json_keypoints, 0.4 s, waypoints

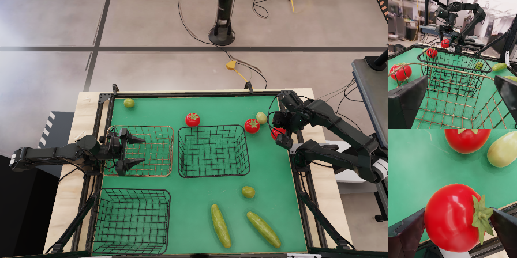R 107 -364 92, 8 19 -98, 91 -42 -1, 72. L 13 216 164, 5 -100 -7, -98 -6 17, 80. Camera -309 12 1033, 43 0 -90, -2 -100 -1
{"right": {"points": [97.4, -387.4, 209.3, 65.2, -344.5, 92.4, 148.8, -383.4, 91.5]}, "left": {"points": [7.6, 335.1, 172.9, -36.1, 212.7, 172.4, 62.2, 218.4, 155.9]}}

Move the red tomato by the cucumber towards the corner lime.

{"right": {"points": [180.7, -258.8, 250.3, 171.8, -215.4, 133.6, 221.3, -263.4, 132.4]}, "left": {"points": [7.6, 335.1, 172.9, -36.1, 212.7, 172.3, 62.2, 218.5, 155.8]}}
